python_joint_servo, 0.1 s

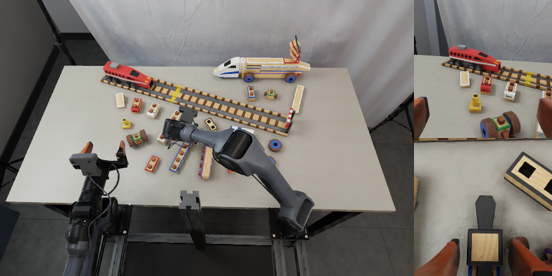R joints 52 132 -98 -32 59 97, 333 46 35, 47 -18 -87, -37 -93 0, 46. L joints -1 2 1 -1 10 -1, 187 302 190, 99 3 -13, 4 -100 4, 100. Camera -192 -49 903, 50 3 -86, 3 -100 -2
right.servo_j([0.903, 2.312, -1.704, -0.561, 1.030, 1.692])
right.gripper.move(0.046)
left.servo_j([-0.009, 0.034, 0.024, -0.026, 0.181, -0.026])
left.gripper.move(0.100)

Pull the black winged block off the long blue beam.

right.servo_j([0.892, 2.311, -1.693, -0.560, 1.012, 1.690])
right.gripper.move(0.018)
